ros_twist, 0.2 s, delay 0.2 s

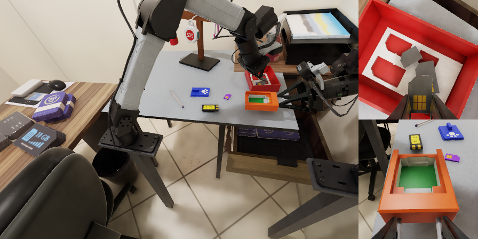R 220 -156 55, -3 91 -41, 100 3 -1, 40. L 373 -86 51, 30 -38 -87, -80 -60 -1, 20. Camera -241 4 438, 62 29 -73, 28 -95 -14

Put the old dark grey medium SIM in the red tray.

right_twist: {linear: {x: 0.000, y: 0.000, z: 0.000}, angular: {x: 0.00, y: 0.00, z: 0.00}}
right_gripper: {position: 0.000}
left_twist: {linear: {x: -0.006, y: -0.004, z: 0.001}, angular: {x: 0.00, y: -0.04, z: 0.00}}
left_gripper: {position: 0.033}
